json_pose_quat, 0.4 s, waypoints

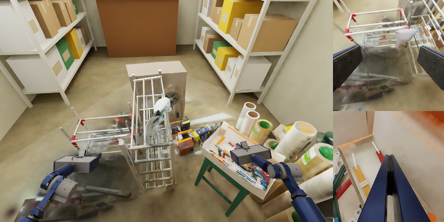R 637 -417 503, 79 -3 -61, 12 -97 21, 0. L 574 382 500, 74 0 -67, -1 -100 -2, 86. Base. Camera 119 -1 1243, 73 -1 -68, 0 -100 2
{"right": {"position": [0.637, -0.417, 0.503], "rotation": [0.067, 0.892, 0.102, 0.434], "gripper": 0.000}, "left": {"position": [0.574, 0.382, 0.500], "rotation": [0.006, -0.915, 0.008, -0.404], "gripper": 0.086}, "base": [0.000, 0.000, 0.000]}

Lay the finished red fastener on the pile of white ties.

{"right": {"position": [0.634, -0.422, 0.479], "rotation": [0.067, 0.893, 0.102, 0.432]}, "base": [0.000, 0.000, 0.001]}
